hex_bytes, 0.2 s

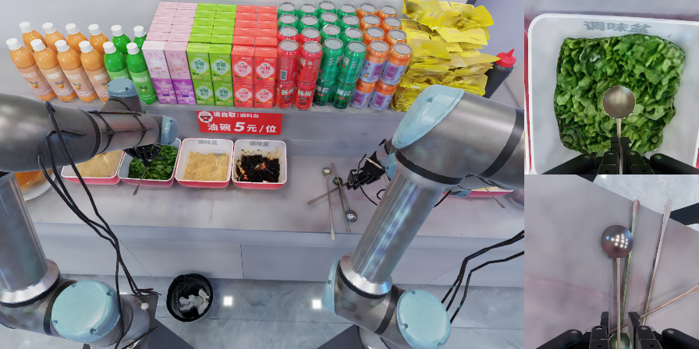R 353 989 618, -38 93 -2, -90 -37 -21, 23. L -381 936 669, -1 99 -12, 100 0 -1, 5. Camera 1052, 2 83 56, 100 -3 0

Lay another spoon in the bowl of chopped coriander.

800800800800800800BDD8037F981C800800800FFF
